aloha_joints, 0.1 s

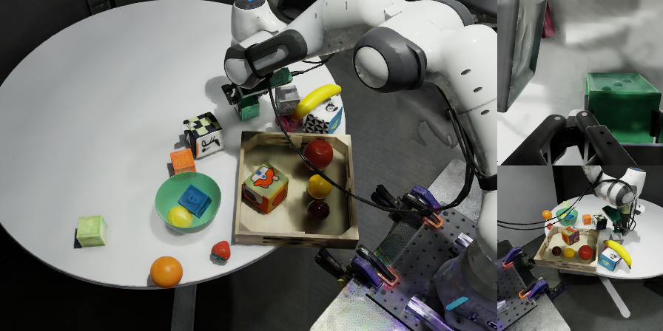R joints -13 58 5 -80 -4 138 19, 711 -107 30, 0 3 -100, 42 91 2, 48. Camera 85 590 1110, 37 -42 -83, -75 -66 0
[-0.231, 1.005, 0.095, -1.391, -0.077, 2.404, 0.323, 0.54]

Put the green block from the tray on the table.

[-0.220, 1.000, 0.085, -1.402, -0.101, 2.411, 0.342, 0.18]
